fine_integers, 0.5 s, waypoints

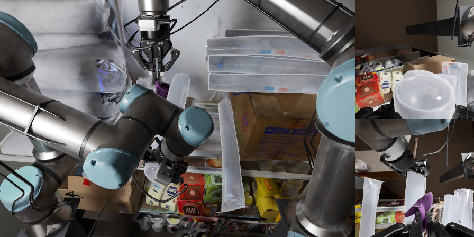R 187 54 467, -17 2 -98, 11 99 0, 9. L 73 65 212, 31 36 -88, 18 89 43, 71. Camera -344 -12 771, 76 1 -65, 1 -100 -1
18678,5431,46706,-1603,-29612,-92,938,7316,6512,21202,3494,27849,5945,7063

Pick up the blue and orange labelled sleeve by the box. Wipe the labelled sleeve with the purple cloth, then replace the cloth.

24362,-17580,48106,-1063,-31345,-27,1,9151,6480,24574,3020,26314,5821,3023
